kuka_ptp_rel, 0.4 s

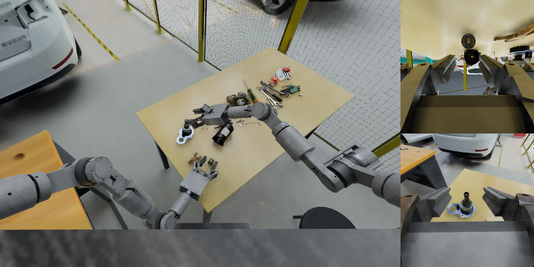R joints 134 -90 -102 -49 57 46 -53, 689 37 166, 39 72 -57, 88 -47 0, 60. L joints 40 106 56 -54 11 75 31, 508 -51 54, 83 -45 -34, 48 88 0, 45. Torso joints 22. Base. Camera 108 -1 869, 57 0 -82, 0 -100 0

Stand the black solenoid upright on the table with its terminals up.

R: GRIP(62.2)
L: PTP_REL {A1 -0.04, A2 -1.04, A3 -2.11, A4 -2.14, A5 1.29, A6 1.10, A7 1.39}
L: GRIP(46.4)
